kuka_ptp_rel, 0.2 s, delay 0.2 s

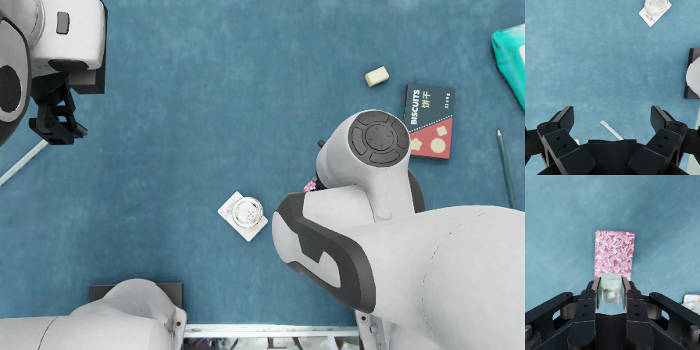R joints -3 -10 44 -175 34 166 95, 241 -106 64, -1 1 -100, -75 67 1, 23. L joints 1 -41 0 -154 -1 112 46, 323 252 315, -2 -1 -100, -100 0 2, 85. Camera 129 32 868, 16 -2 -99, -2 -100 2

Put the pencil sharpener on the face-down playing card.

R: PTP_REL {A1 -13.62, A2 2.02, A3 12.46, A4 0.11, A5 -2.62, A6 2.10, A7 1.40}
R: GRIP(0.2)
